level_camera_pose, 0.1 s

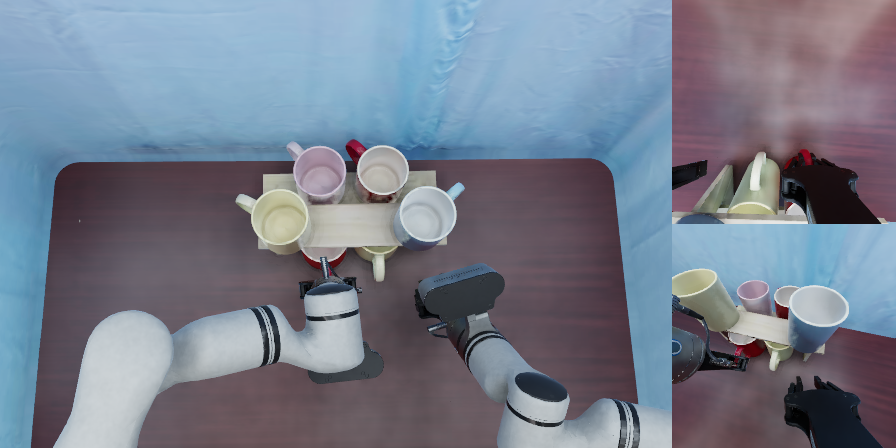R 153 878 75, -15 87 48, 95 0 30, 28. L -14 926 82, -3 98 21, -100 -1 -9, 14. Camera 983, 0 98 19, 100 0 0
R538719269485587548595500530028 L497732271497598521400499491014

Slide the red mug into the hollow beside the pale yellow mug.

R538719269485587548595500530029 L496732272497598521400499492000
